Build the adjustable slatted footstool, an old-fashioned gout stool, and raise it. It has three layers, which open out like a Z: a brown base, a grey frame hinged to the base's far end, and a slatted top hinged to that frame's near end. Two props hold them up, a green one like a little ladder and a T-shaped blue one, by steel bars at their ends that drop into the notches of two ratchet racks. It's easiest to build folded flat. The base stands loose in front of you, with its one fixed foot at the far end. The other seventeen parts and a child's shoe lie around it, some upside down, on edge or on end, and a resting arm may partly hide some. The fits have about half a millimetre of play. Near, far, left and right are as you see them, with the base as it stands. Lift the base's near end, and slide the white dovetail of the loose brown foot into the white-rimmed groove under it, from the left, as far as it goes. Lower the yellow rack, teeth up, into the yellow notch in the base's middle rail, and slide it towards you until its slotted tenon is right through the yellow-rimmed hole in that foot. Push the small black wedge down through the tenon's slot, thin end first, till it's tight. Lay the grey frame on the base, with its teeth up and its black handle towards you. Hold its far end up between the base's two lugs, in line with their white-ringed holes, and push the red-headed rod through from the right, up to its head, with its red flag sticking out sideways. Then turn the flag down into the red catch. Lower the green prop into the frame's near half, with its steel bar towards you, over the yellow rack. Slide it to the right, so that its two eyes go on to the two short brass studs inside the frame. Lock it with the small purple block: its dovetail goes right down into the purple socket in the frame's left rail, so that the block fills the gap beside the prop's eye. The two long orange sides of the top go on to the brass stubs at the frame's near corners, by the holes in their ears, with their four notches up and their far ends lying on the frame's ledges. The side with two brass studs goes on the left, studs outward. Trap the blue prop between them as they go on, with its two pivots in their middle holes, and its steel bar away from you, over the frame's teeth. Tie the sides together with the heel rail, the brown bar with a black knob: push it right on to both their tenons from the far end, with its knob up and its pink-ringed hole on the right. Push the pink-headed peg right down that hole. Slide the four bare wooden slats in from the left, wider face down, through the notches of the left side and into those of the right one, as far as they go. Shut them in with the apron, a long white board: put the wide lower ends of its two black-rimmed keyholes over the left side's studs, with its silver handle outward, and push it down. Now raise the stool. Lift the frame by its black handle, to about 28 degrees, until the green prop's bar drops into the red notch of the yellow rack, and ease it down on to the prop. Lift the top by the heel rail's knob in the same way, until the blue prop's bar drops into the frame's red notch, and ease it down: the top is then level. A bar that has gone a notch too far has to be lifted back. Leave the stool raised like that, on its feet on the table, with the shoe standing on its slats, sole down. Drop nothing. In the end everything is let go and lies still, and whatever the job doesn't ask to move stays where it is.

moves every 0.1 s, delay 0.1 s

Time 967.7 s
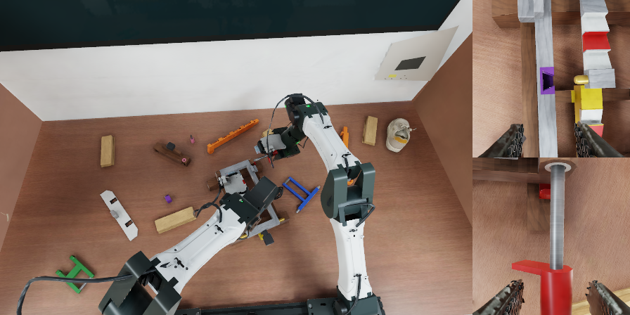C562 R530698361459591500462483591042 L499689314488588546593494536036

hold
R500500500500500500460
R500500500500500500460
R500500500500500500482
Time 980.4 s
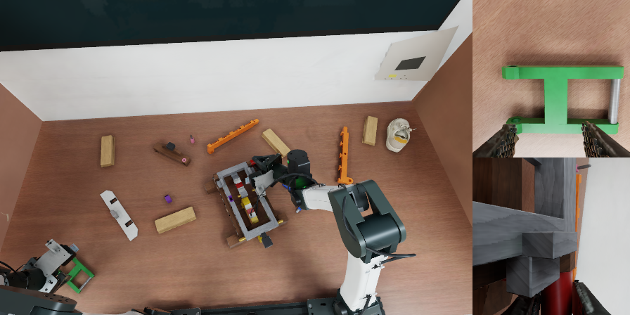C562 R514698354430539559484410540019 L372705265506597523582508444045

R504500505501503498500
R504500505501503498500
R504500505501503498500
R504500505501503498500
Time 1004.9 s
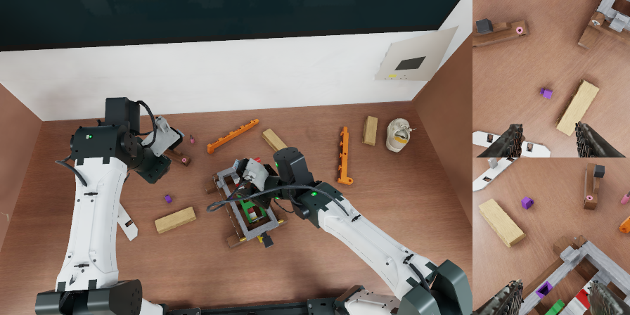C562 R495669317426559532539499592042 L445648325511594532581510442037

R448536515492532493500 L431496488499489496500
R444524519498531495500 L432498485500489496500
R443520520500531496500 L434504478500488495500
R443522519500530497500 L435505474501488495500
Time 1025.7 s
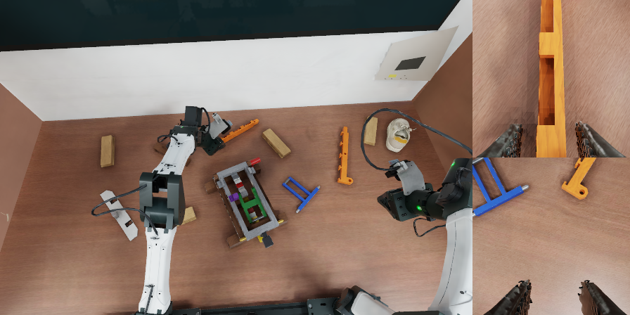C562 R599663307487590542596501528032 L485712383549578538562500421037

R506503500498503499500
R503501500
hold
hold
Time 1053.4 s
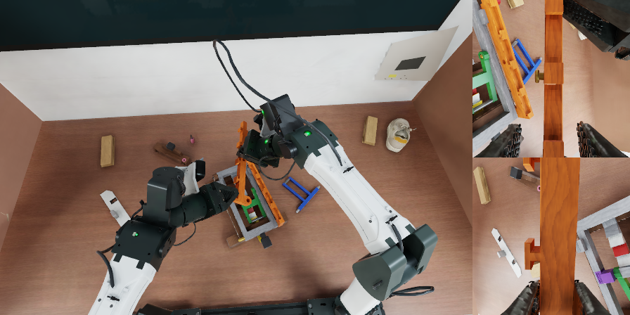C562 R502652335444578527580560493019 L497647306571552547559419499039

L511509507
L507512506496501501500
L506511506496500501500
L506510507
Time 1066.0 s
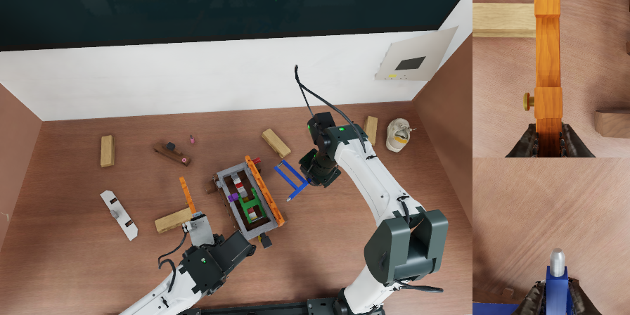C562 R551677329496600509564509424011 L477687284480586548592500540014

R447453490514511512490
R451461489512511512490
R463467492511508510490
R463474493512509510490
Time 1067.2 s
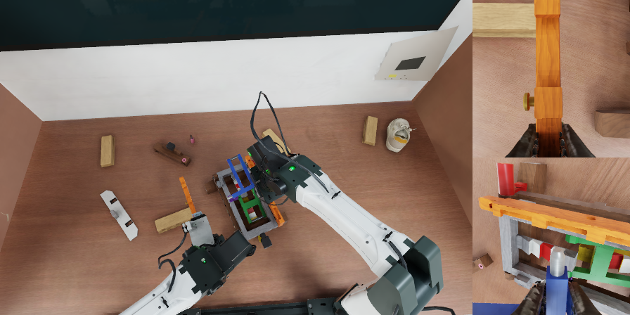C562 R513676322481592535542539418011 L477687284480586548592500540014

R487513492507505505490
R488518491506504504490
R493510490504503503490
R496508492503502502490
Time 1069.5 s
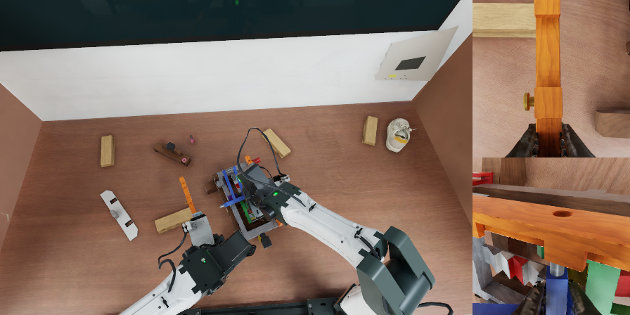C562 R509692322480588542535547419011 L477687284480586548592500540014

R504496493500500499490
R504496494
R503496494
R503496495
R503496495
R503496495
R503495495
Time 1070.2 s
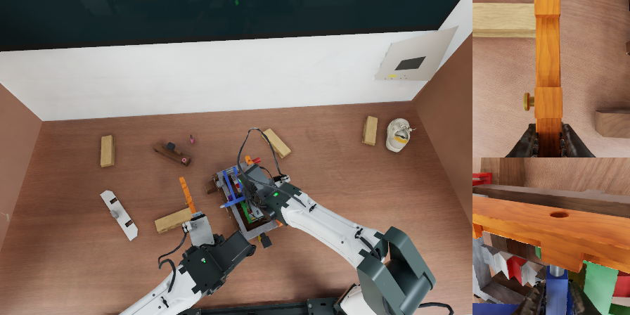C562 R510692321480589542535546418011 L477687284480586548592500540014

R501495496
R499494499
R498493500
R498494501
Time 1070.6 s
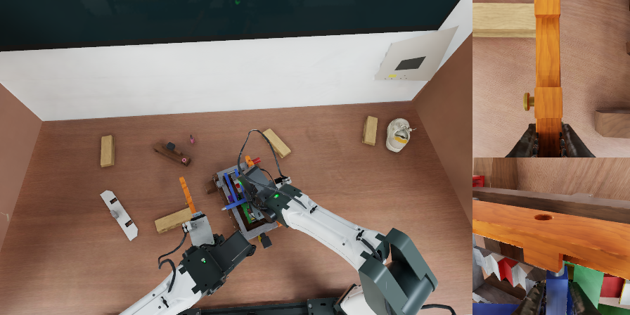C562 R511692320482589542536546418011 L477687284480586548592500540014

R498495501
R498498500
R498499500
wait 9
R499499502
R499500504
R499501505501500501490
R498502506502500500490
R499502506
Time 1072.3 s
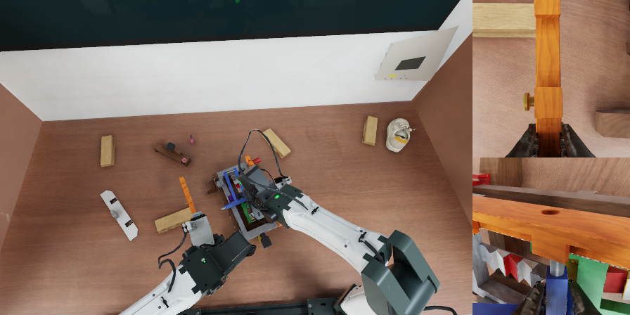C562 R510691320480588543535547419011 L477687284480586548592500540014

R500503504
R501504503
R501504503
R501504503
R501504503
R501504502
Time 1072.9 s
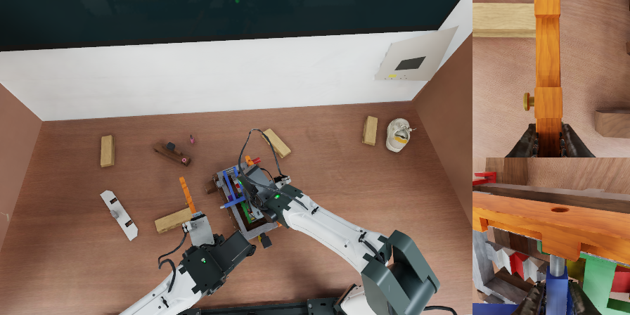C562 R510691321480588544535548420011 L477687284480586548592500540014

R502504502
R501504501
R501504501
R501504501
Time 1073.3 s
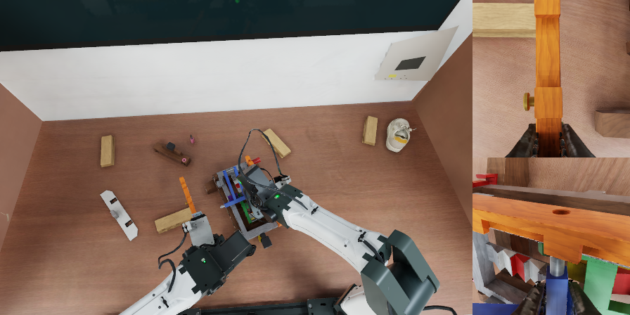C562 R510691321481588544535548420011 L477687284480586548592500540014

R500502501
hold
hold
hold
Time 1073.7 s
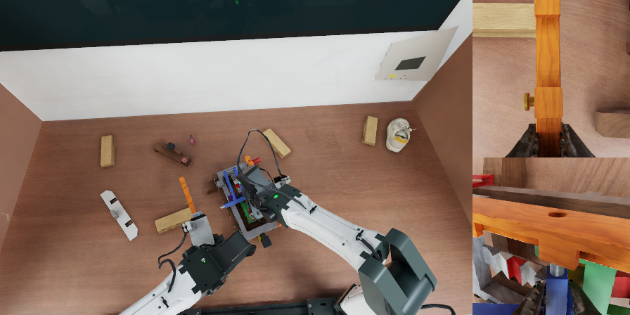C562 R510692321481588544535548419011 L477687284480586548592500540014

hold
R503500502
R506500504500501500490
R506500504
R508500505500502500490
R509500505
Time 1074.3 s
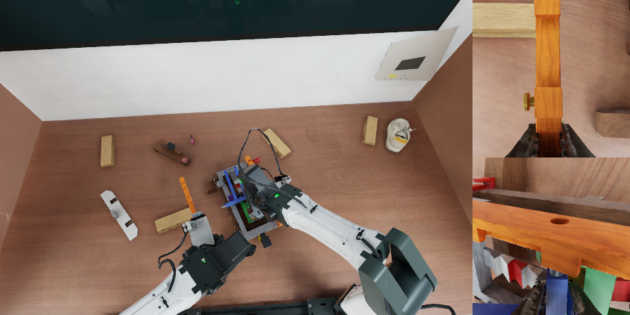C562 R511692322481588544536548420011 L477687284480586548592500540014

R511500506500502499490
R510500505
R509500504
R509500504
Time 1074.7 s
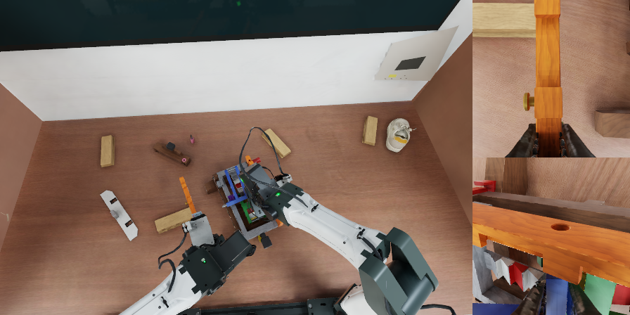C562 R511692322481588543536547420011 L477687284480586548592500540014

R508500504
R508500504
R508500503
R508500504
R508500503
R507500503
R508500503
R508499503
R507499502
R507499502
R507499502
R507499502
R507499502
R507499502
R507499502
R507499502
R507499502
R507499502
R507496502
R507493502501502500490
R507495502
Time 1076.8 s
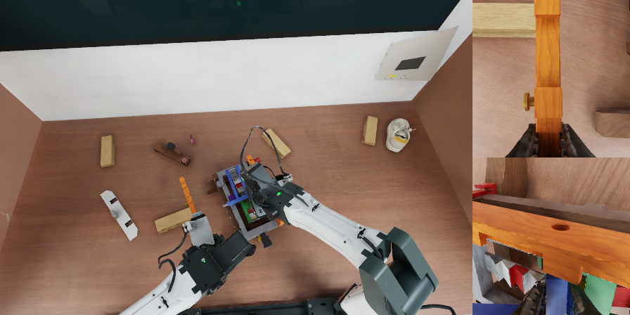C562 R512692323481588543535547419011 L477687284480586548592500540014

R505496501
R505496500
R505496500
R504496500
R504496500
R505496500
R504496500
R504497500
R502498499
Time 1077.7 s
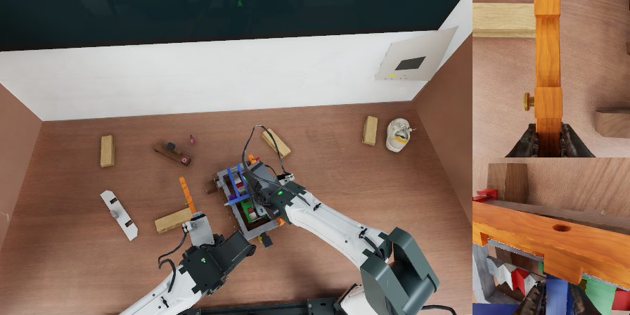C562 R513692323482588544534547419011 L477687284480586548592500540014

R501498499
R500498499
R499498499
R498499499
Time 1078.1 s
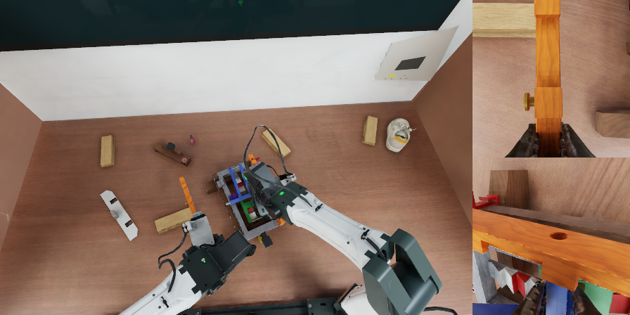C562 R514691323483588545534548419011 L477687284480586548592500540014

R497499499
R498500499
R498500499
R498500499
R498500499
R498500499
R498500499
R498500499
R498500499
R498500499
R498500499
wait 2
R500500499496499499490
R501501499493498498490
R499500500491497498490
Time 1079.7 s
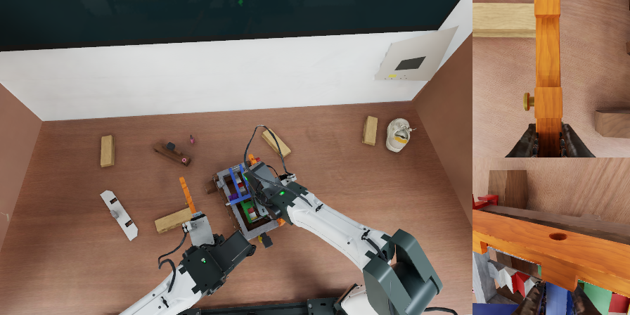C562 R514690323483589543534546418011 L477687284480586548592500540014

R499504501490497498490
R499509501489498497490 L510504504
R499511502488498496490 L520509507500499502490
R499510502487498496490 L529511511500499502490
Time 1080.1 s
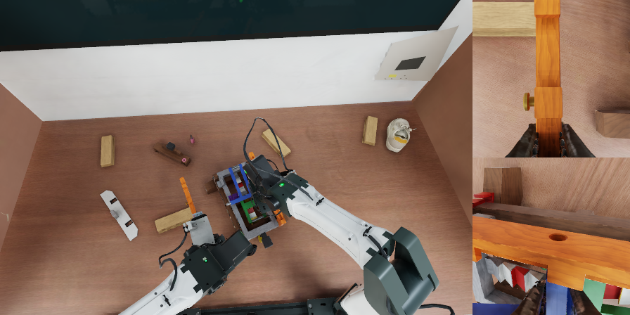C562 R515689322485592535536538415011 L479689285478586546592503539014

R498510502488498496490 L530509513
R497509503491499497490 L521503511502498499490
R497509503492499498490 L519501509502498499490
R498509502492499498490 L518500509503498499490
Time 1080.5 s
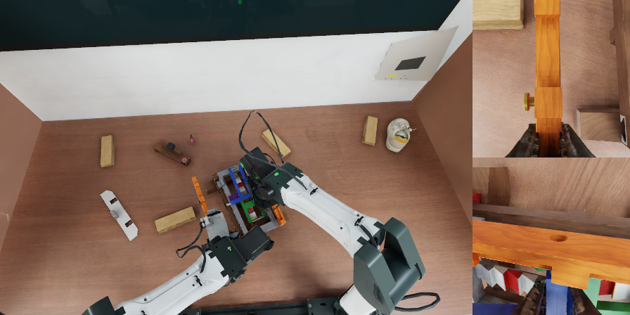C562 R514689322488596527538529412011 L486692288476586544592505539014

R499509503492499498490 L519502508
R499510503493499498490 L515501507503498500490
R498509503494499498490 L514499507503499499490
R498509502494499498490 L512498507503499498490
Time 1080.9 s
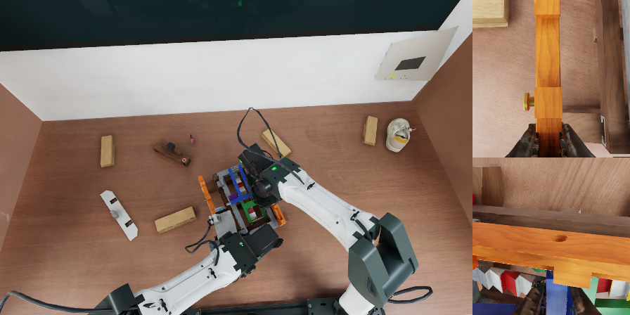C562 R515689322490597523538525411011 L490693289475586544592506539014

R498509503493499498490 L511497507503499497490
R498509503493499498490 L512497507503499497490
R498509503493499498490 L513498506503499497490
R498509503495499498490 L511498505503499497490
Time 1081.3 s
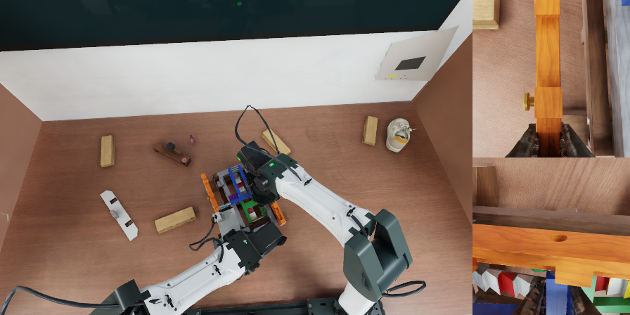C562 R514689322491598518539520410011 L493693291477586545592504539014

R499509503493499497490 L508498504503499498490
R499509502490499496490 L506498503502499498490
R499509503492499497490 L505498503
R498510503494499499490 L505498502
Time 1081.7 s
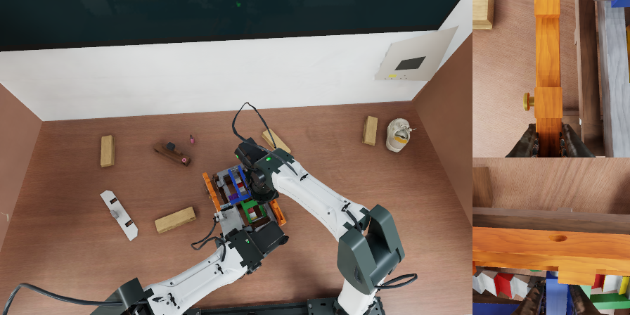C562 R514689322495599513539514409011 L494693291477586545592504539014

R498509503496499500490 L505498502
R499509503496499500490 L504499502
R499509503496499499490 L502499502
R499509503496499499490
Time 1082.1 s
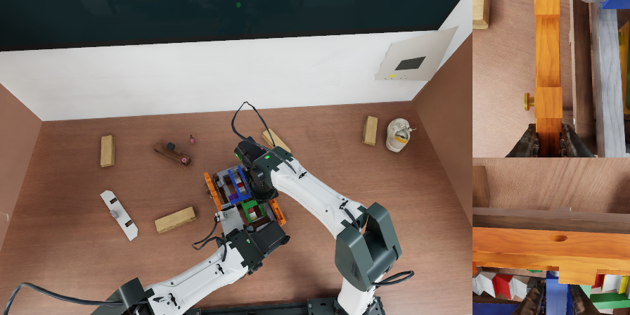C562 R514690322494599512539513409011 L495693292478586546592502540014

R499508502
R499504501
hold
hold
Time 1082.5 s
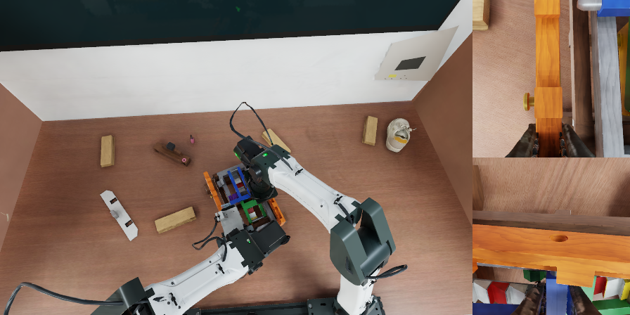C562 R514692323495599509540510409011 L495693292478586547592502540014

hold
hold
L503500500501500499490
L506500500501500498490
L504500500
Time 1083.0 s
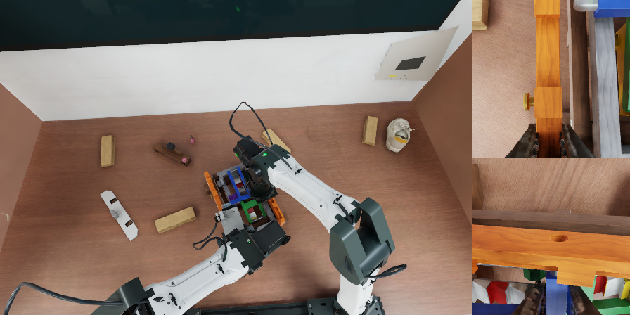C562 R514692323495599509540510409011 L496692292479585548592500540014

hold
hold
hold
L502500501501500499490
L504500501501500498490
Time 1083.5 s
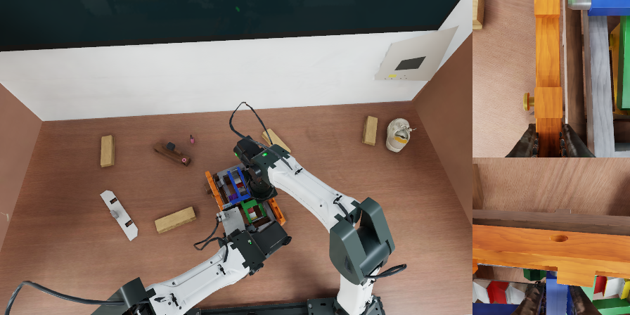C562 R514692323495599509540510409011 L497692292480585548592499540014

L505499502502500497490
L505499502502500497490
L503500501
hold
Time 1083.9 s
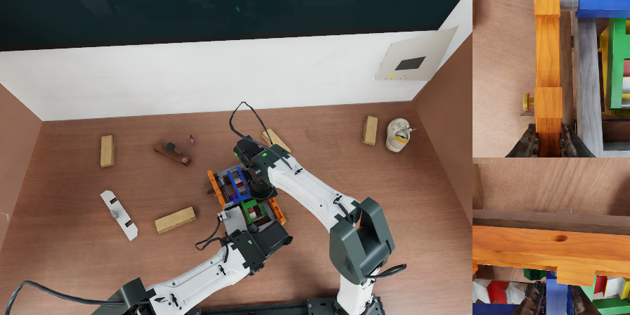C562 R514692323495599509540510409011 L498692293482585549592496540014

hold
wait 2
L504500501
L507500503500500500490
L506499502
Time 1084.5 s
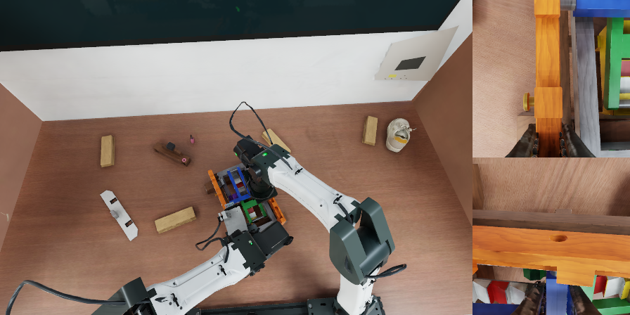C562 R514692323495599509540510409011 L499692293482585550591495540014

L507499503
L507499503
L507499502
R501500500 L507499503
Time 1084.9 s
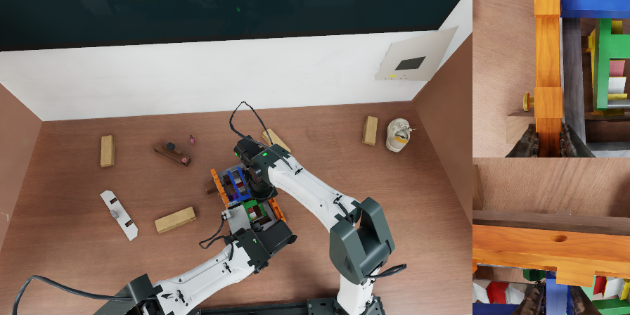C562 R514692323495599509541510409011 L501692294483585550592495540014

R503500501501500499490 L508499503499500501490
R503500501 L509498503
R503500500 L508498503
R503500500 L508498503
